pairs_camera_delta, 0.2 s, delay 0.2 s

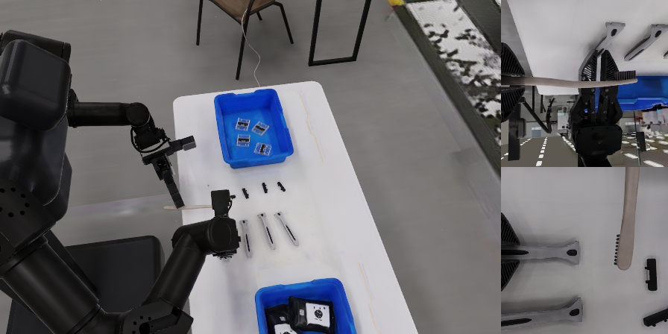R -75 229 1250, -3 25 97, 99 -10 6, 14. L -213 112 1256, 44 83 -35, 1 -40 -92, 10. Camera 1163, 0 -59 -81

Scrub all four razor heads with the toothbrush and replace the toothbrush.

R: position x=-1 y=+3 z=+1 rotation rx=-0.3 ry=-0.1 rz=+0.4 grip=-14 | L: position x=-5 y=+32 z=-7 rotation rx=-14.2 ry=-11.9 rz=+6.5 grip=-10
